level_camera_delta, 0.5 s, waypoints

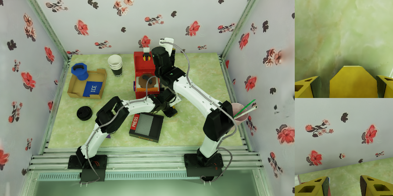R 89 631 634, 18 22 96, 98 0 -19, 35. L 139 962 471, 48 83 29, 50 0 -86, 64. Camera 985, -1 87 49, 100 1 0

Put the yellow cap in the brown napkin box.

R500500500500500500501 L500502497499501501499
